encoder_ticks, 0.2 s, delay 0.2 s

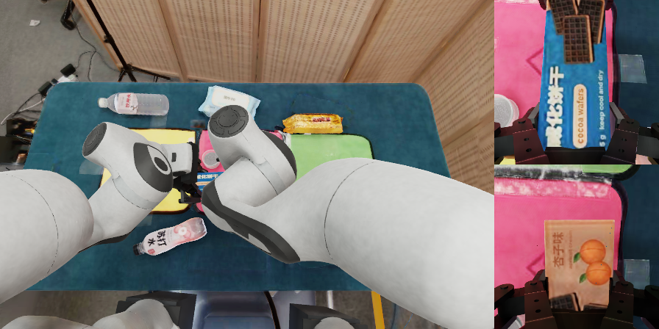R joints 2 6 33 -140 -14 140 83, 393 11 120, 1 -11 -99, -99 -14 1, 45. L joints -8 -8 -2 -159 -57 147 77, 375 132 116, 6 -47 -88, -99 -15 1, 54. Camera 153 -4 850, 37 3 -93, 9 -100 0
2066,2114,2426,459,1892,3646,2993,45,1961,1959,2021,238,1397,3719,2925,54

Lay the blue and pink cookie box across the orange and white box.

2065,2114,2426,459,1892,3646,2993,5,1961,1959,2021,239,1397,3720,2925,5
